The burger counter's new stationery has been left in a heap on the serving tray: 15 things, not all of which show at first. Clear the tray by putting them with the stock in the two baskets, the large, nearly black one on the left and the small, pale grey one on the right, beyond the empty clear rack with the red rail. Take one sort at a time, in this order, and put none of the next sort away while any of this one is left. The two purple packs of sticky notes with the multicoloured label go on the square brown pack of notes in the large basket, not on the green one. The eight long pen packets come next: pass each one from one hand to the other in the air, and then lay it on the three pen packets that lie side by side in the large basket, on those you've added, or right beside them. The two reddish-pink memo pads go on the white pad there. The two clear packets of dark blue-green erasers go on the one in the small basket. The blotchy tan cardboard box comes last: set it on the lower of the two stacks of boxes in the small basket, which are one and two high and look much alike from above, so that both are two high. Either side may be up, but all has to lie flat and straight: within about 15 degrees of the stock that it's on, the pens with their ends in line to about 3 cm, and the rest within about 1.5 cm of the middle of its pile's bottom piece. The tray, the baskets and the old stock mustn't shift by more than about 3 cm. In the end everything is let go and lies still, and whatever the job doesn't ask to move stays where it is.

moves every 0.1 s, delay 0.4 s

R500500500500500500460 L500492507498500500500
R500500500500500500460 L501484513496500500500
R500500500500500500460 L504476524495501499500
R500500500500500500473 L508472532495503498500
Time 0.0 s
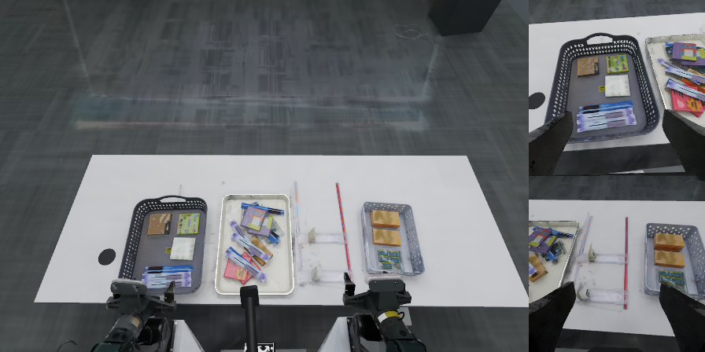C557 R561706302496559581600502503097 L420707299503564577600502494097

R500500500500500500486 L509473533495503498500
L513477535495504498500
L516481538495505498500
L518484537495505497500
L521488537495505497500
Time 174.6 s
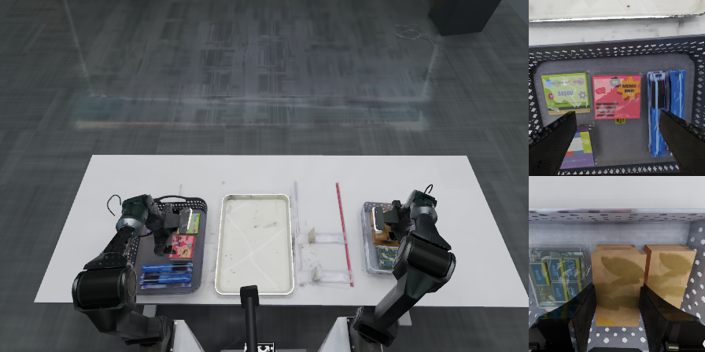C557 R602745348499600504509496600046 L422732339515599499498499400089

R499513496
R499510496
R499509495
R499509495
R499509495
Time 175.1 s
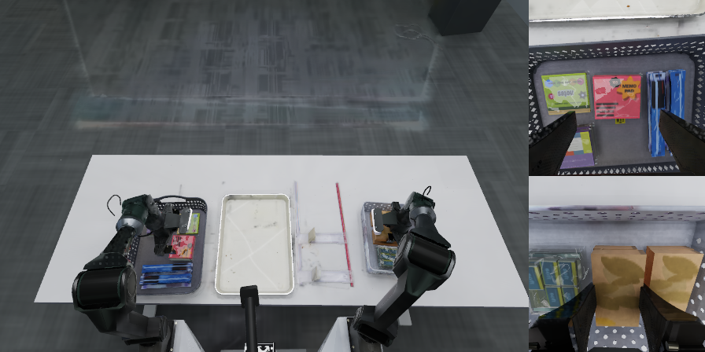C557 R602748348499600504508496600046 L422732339515599499498499400089

R500507496
R500504498
hold
hold
hold
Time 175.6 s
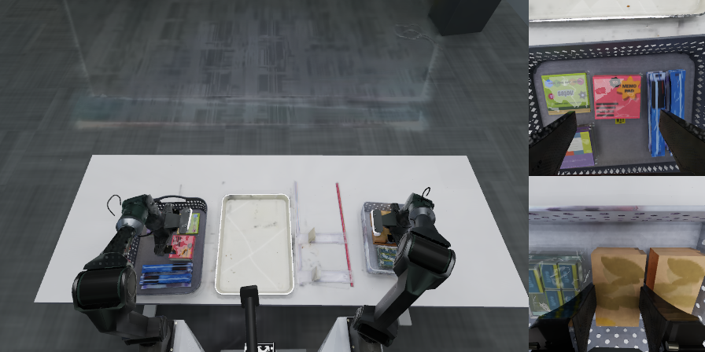C557 R601750347499600503509497600046 L422732339515599499498499400089

hold
R500500500500500500514
R500500500500500500510
hold
R500499500
R500481499
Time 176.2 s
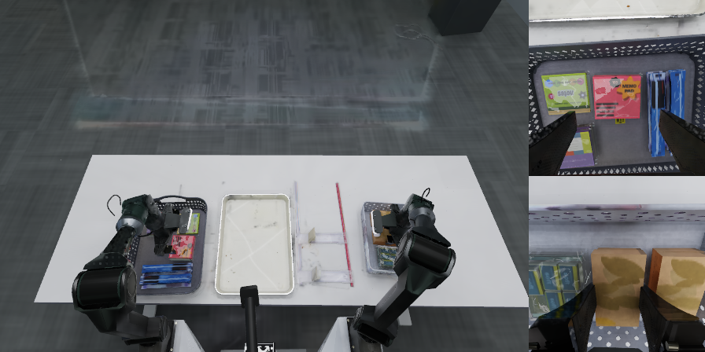C557 R602750347498600502509498600048 L422732339515599499498499400089

R501463499
R501447500
R501439500
R500457498
R500477497
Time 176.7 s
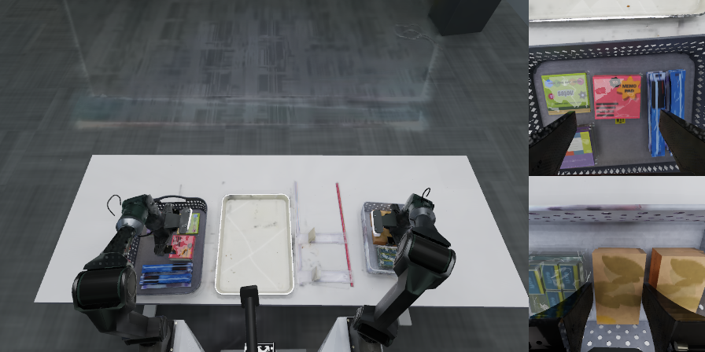C557 R602749347498600502509498600056 L422732339515599499498499400089

R501491497
R501494499
R502494499
R501494500
R501494500
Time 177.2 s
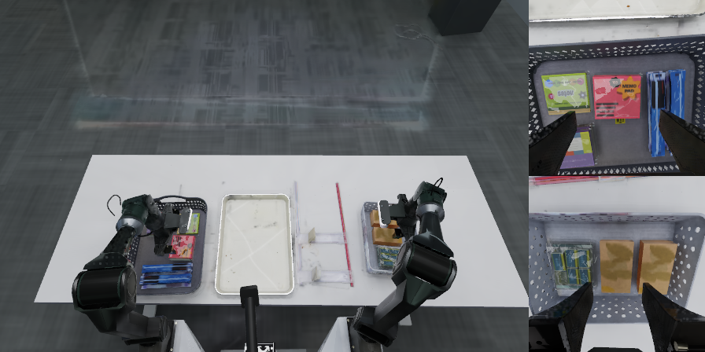C557 R601733347498600503508497600056 L422732339515599499498499400089

R501496500
R501498500
hold
hold
hold
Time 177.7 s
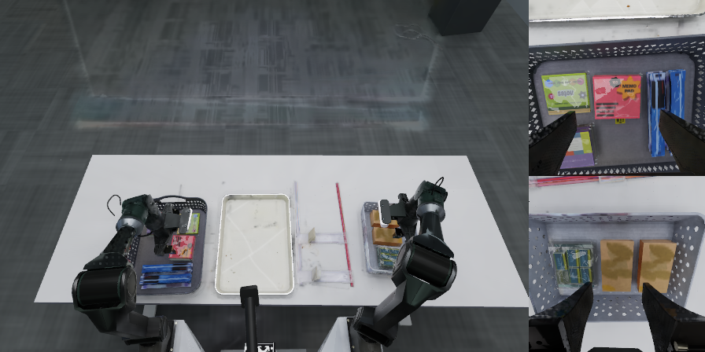C557 R601732347498600503509497600056 L422732339515599499498499400089

hold
hold
hold
hold
hold
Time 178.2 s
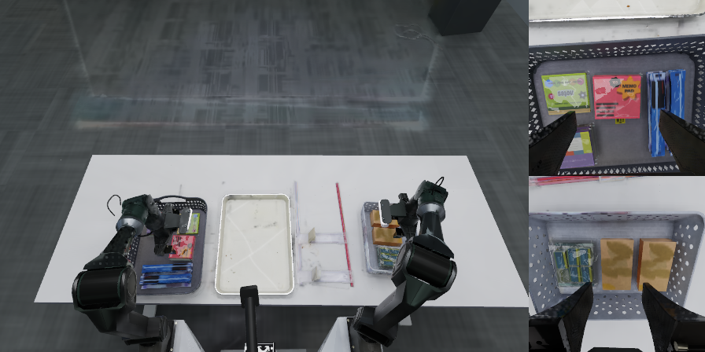C557 R602732347498600503509497600056 L422732339515599499498499400089

hold
hold
hold
hold
hold
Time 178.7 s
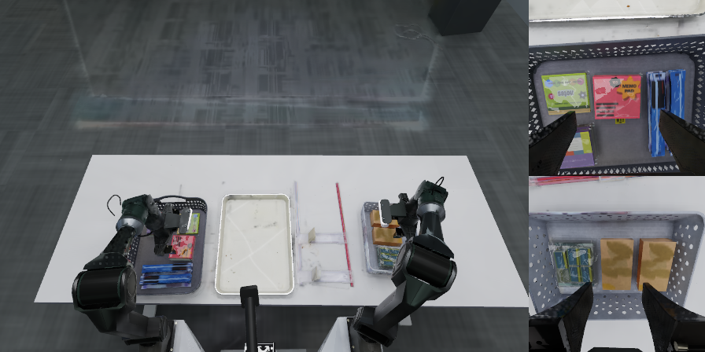C557 R602732347498600503509497600056 L422732339515599499498499400089

hold
hold
hold
hold
hold
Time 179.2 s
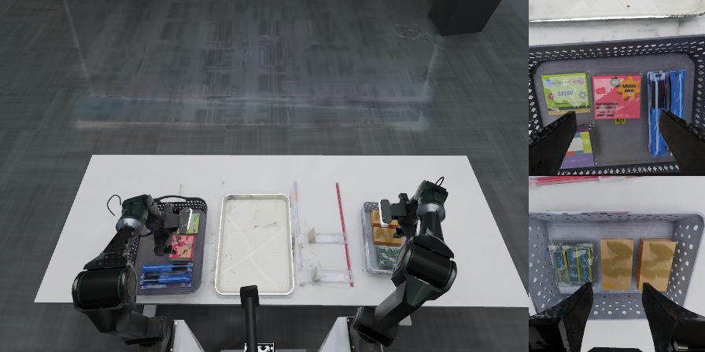C557 R602732347498600503509497600056 L422732339515599499498499400089

done
